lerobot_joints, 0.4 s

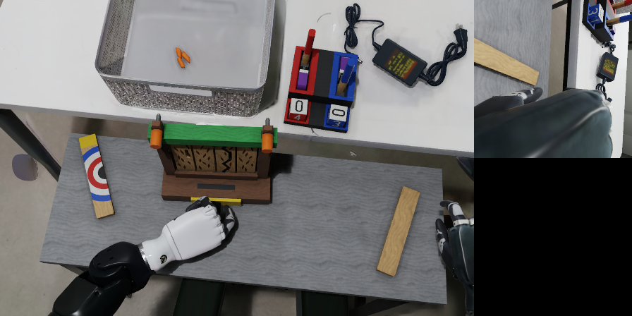R joints 4 -40 22 -22 -56 24 -11, 400 -268 39, 70 40 -59, 63 4 78, 26, tips -29 86 167, -31 136 176, -32 98 117, -51 101 113, -69 103 108. L joints -14 25 -36 12 120 -4 33, 407 108 -64, 80 -19 -57, 2 -94 34, 28, tips -12 97 168, -14 144 178, 0 104 118, 20 108 119, 38 109 119. Camera 150 50 875, 36 3 -93, 8 -100 0
{"right_j1.pos": 3.7, "right_j2.pos": -40.4, "right_j3.pos": 22.2, "right_j4.pos": -22.1, "right_j5.pos": -55.5, "right_j6.pos": 23.8, "right_j7.pos": -11.2, "right_grip.pos": 28, "right_thumb_x.pos": -29.1, "right_thumb_y.pos": 85.9, "right_thumb_z.pos": 167.0, "right_index_x.pos": -31.2, "right_index_y.pos": 135.8, "right_index_z.pos": 176.3, "right_middle_x.pos": -32.5, "right_middle_y.pos": 97.8, "right_middle_z.pos": 116.8, "right_ring_x.pos": -51.2, "right_ring_y.pos": 100.5, "right_ring_z.pos": 112.9, "right_little_x.pos": -68.8, "right_little_y.pos": 102.9, "right_little_z.pos": 107.6, "left_j1.pos": -13.9, "left_j2.pos": 24.9, "left_j3.pos": -35.7, "left_j4.pos": 11.9, "left_j5.pos": 119.8, "left_j6.pos": -4.5, "left_j7.pos": 32.9, "left_grip.pos": 29, "left_thumb_x.pos": -12.3, "left_thumb_y.pos": 97.0, "left_thumb_z.pos": 168.4, "left_index_x.pos": -13.9, "left_index_y.pos": 143.9, "left_index_z.pos": 178.5, "left_middle_x.pos": 0.2, "left_middle_y.pos": 104.3, "left_middle_z.pos": 117.6, "left_ring_x.pos": 19.8, "left_ring_y.pos": 107.6, "left_ring_z.pos": 119.2, "left_little_x.pos": 37.6, "left_little_y.pos": 109.4, "left_little_z.pos": 119.4}

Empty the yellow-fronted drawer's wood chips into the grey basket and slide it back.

{"right_j1.pos": -8.2, "right_j2.pos": -39.3, "right_j3.pos": 28.5, "right_j4.pos": -28.5, "right_j5.pos": -79.9, "right_j6.pos": 11.9, "right_j7.pos": 6.8, "right_grip.pos": 34, "right_thumb_x.pos": -29.1, "right_thumb_y.pos": 86.2, "right_thumb_z.pos": 166.9, "right_index_x.pos": -31.2, "right_index_y.pos": 135.3, "right_index_z.pos": 176.2, "right_middle_x.pos": -32.5, "right_middle_y.pos": 97.8, "right_middle_z.pos": 116.8, "right_ring_x.pos": -51.2, "right_ring_y.pos": 100.5, "right_ring_z.pos": 112.9, "right_little_x.pos": -68.8, "right_little_y.pos": 102.9, "right_little_z.pos": 107.6, "left_j1.pos": -10.4, "left_j2.pos": 28.7, "left_j3.pos": -35.0, "left_j4.pos": 1.4, "left_j5.pos": 118.8, "left_j6.pos": -7.4, "left_j7.pos": 28.1, "left_grip.pos": 36, "left_thumb_x.pos": -12.3, "left_thumb_y.pos": 97.5, "left_thumb_z.pos": 168.2, "left_index_x.pos": -13.9, "left_index_y.pos": 143.4, "left_index_z.pos": 178.3, "left_middle_x.pos": 0.2, "left_middle_y.pos": 104.3, "left_middle_z.pos": 117.6, "left_ring_x.pos": 19.8, "left_ring_y.pos": 107.6, "left_ring_z.pos": 119.2, "left_little_x.pos": 37.6, "left_little_y.pos": 109.4, "left_little_z.pos": 119.4}
